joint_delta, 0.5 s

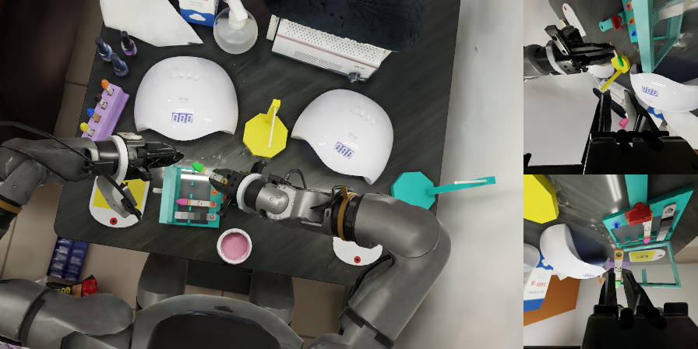R joints -96 -45 112 -22 -91 -8 12, 242 42 95, 24 66 -71, -95 30 -5, 10. L joints -38 87 -33 -12 56 -53 5, 258 113 159, 31 -75 -59, 34 66 -67, 18. Camera 146 30 859, 15 -9 -99, 17 -98 11

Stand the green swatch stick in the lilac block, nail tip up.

R542478488483469568540495 L500500500500500500500501
